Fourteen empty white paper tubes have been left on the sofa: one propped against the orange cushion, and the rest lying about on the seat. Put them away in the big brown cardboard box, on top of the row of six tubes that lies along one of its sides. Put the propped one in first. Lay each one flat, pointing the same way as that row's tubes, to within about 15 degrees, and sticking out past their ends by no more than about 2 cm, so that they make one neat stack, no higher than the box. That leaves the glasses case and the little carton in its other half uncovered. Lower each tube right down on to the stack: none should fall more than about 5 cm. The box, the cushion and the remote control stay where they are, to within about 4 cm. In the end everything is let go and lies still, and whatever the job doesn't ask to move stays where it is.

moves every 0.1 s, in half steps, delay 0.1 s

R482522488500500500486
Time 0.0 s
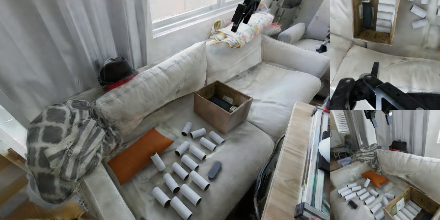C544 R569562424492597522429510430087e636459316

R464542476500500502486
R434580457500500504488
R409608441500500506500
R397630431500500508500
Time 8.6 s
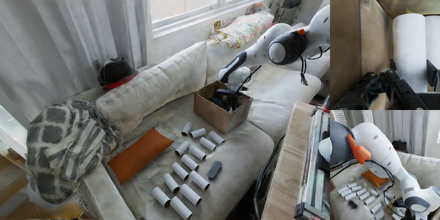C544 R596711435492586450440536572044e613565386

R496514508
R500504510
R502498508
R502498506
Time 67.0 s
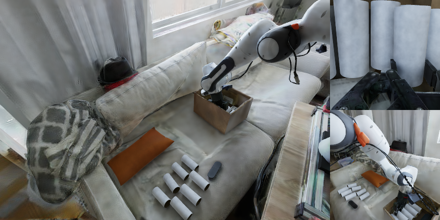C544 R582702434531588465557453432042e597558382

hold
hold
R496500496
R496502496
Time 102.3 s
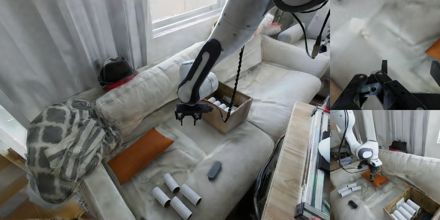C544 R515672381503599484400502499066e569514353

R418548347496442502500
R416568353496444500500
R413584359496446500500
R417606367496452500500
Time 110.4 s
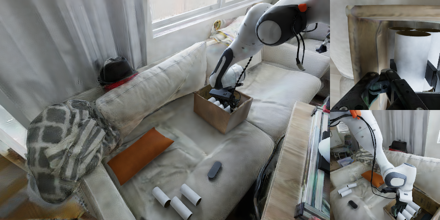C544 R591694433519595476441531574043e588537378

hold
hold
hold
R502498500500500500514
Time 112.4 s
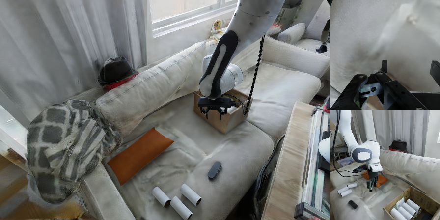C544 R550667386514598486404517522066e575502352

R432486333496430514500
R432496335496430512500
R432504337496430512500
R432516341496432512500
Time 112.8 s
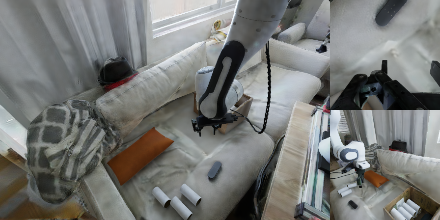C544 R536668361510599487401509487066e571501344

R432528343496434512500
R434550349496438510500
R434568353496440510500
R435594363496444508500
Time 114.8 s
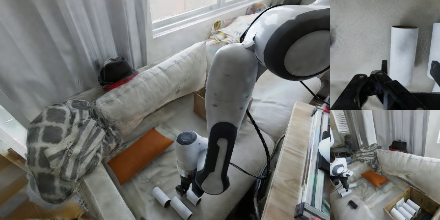C544 R513700312506599485428494430066e554533327

R504498502
hold
hold
hold
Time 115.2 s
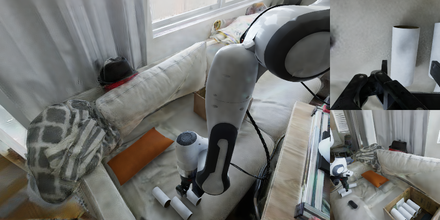C544 R514700312507599486428495431066e554533326

hold
R502522496
R502546492
R502566490
R498578488
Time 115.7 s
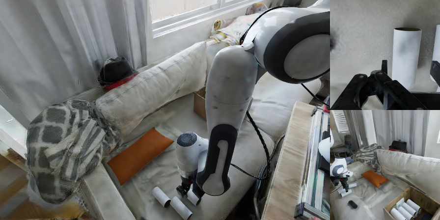C544 R515703312508599485428495431066e554536326

R492568492
R488554494
R484534498500502504460
R484520500500502504460
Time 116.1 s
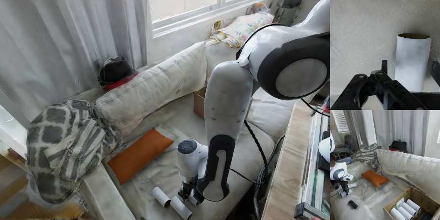C544 R516711310508599485428496431057e553543325

R486512502500502504460
R488508502500500504460
R492478504500500502460
R498448508500500502460
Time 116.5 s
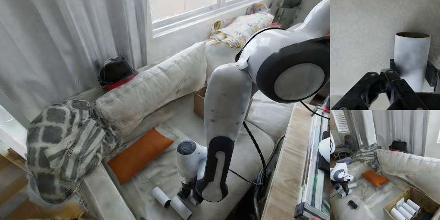C544 R515711311508599486428496431044e553542325

R508398526502506500460
R520352546502512498490
R545328582504524492490
R567320609504532488490
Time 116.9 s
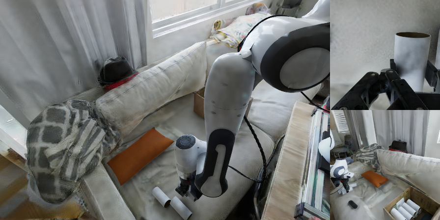C544 R513699316506599487425496434044e555533327

R591334633504540484490
R605350643504546480490
R612370647504552480490
R612384647504556478490
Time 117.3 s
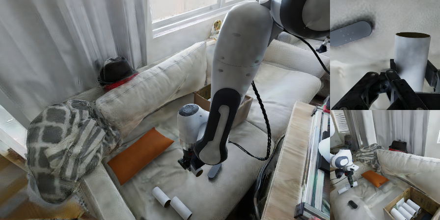C544 R522679340511599490412505452044e561513334

R607398645504558478490
R603408643504560478490
R601420643502562478490
R599430643502564478490
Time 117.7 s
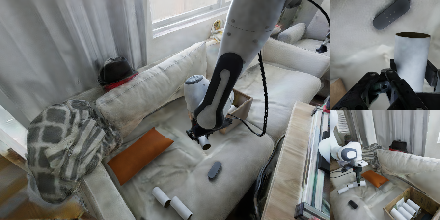C544 R537667366520597490404518481044e568502341

R597442643500566478490
R592452647500566478490
R588466649498566480490
R584476653496566480490
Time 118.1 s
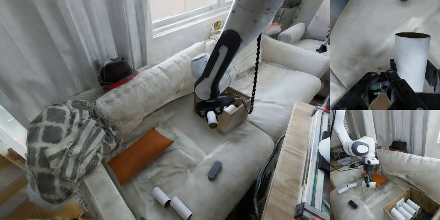C544 R553659391529595485406531514043e574500348

R582494655496564480490
R580510659496562480490
R578530659494558480490
R574544657494554482490
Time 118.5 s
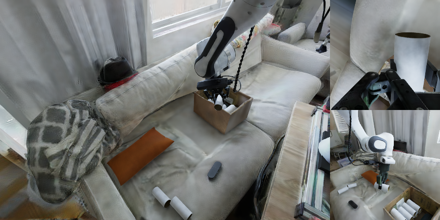C544 R568655417533591476419541543043e578507359

R561564645494548484490
R551580633494542488490
R533602608492536490490
R521616588492530492490
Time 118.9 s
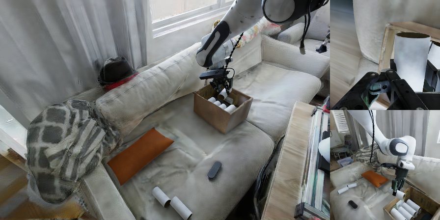C544 R580661438535588467436548559043e583524371

R509636558492526494490
R502650536494522496490
R500646512494516500490
R498636496496510504490
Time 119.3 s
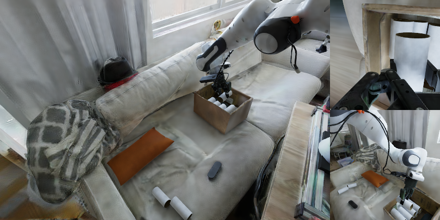C544 R584679445537585462446553565043e589547378

R496606490496506508490
R492578488496506510490
R488544494496506510490
R486522498496506512490
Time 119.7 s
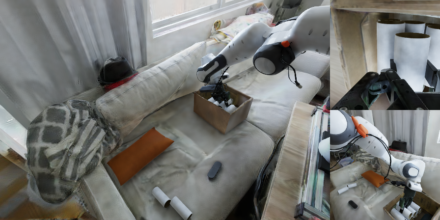C544 R586692443538584462447554566043e593562378

R486510500496506512490
R488504498494506510490
R490506494494506510490
R492508492494506510490
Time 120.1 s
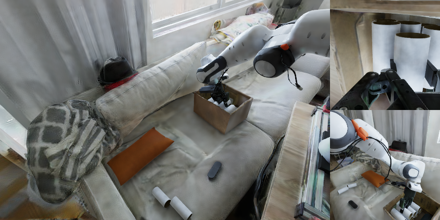C544 R585692443536585462447553566043e594564378

R496510494494506508490
R498506496496502506490
R498504498e510502506
hold
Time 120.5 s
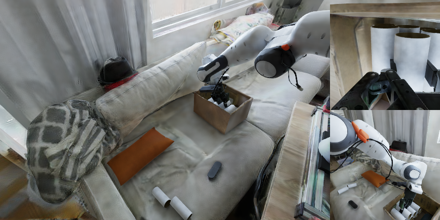C544 R584694443532585459447552567043e596565379

hold
R502496504
R502496504
R502496502
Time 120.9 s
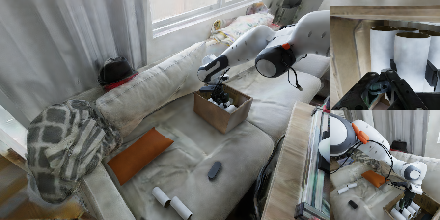C544 R584694443533585459446552566043e596565379

hold
hold
hold
hold
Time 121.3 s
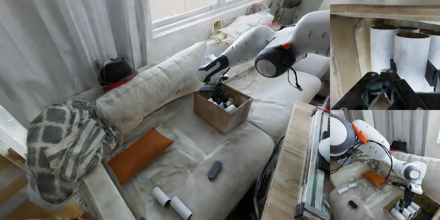C544 R584694443533585459446552566043e596565379

hold
hold
R504500496
R504500496
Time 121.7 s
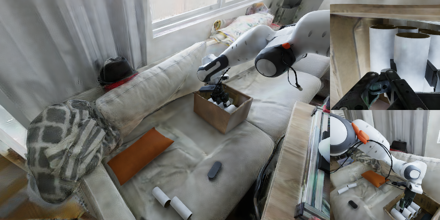C544 R584693443533585460446552566043e596565379

hold
hold
hold
hold
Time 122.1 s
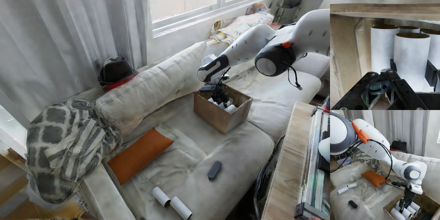C544 R584693443533585459446552566043e596564379

hold
hold
hold
R498500502500500500514
R498500502500500500509
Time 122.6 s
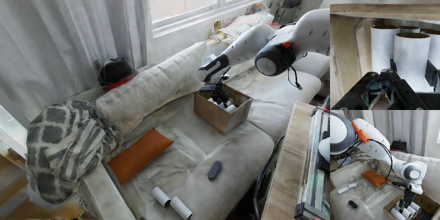C544 R584693443533585459446552566043e596564379

R492480506500500500509
R488462512
R470420514500496502500
R458384510500494502500
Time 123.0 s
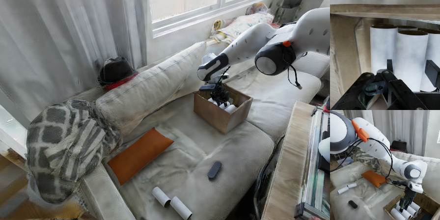C544 R582690445532586461445551567052e594560379

R438366483500486504500
R426360455500480506500
R413380411500472508513e428308455
R411400377500468510513e431312437
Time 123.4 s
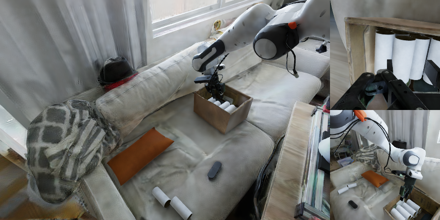C544 R567670442533588466437547562060e585540375

R408430349500462514510
R412448337500458516500
R418464333500454518500
R420474337502452518500
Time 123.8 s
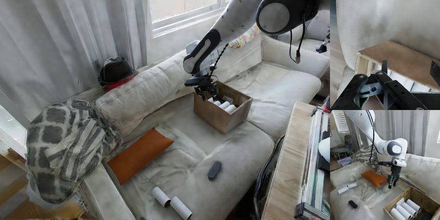C544 R551665422532591473423541549065e577523366

R422484345502450520500
R420490351502450520500
R421496357502448522500
R419500363502448522500
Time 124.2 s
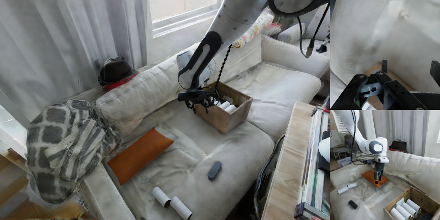C544 R535665396528594482409532526065e571512354

R417504367500446524500
R413510371500446524500
R411516375500446522500
R409520377500446522500
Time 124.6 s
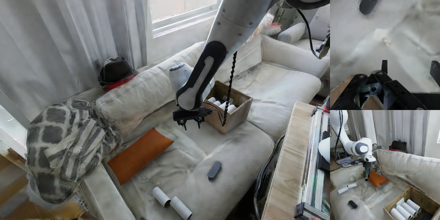C544 R519667371520597489402520498065e567508344

R407528379500448522500
R405538381498450522500
R403554383498452520500
R401568387498452520500
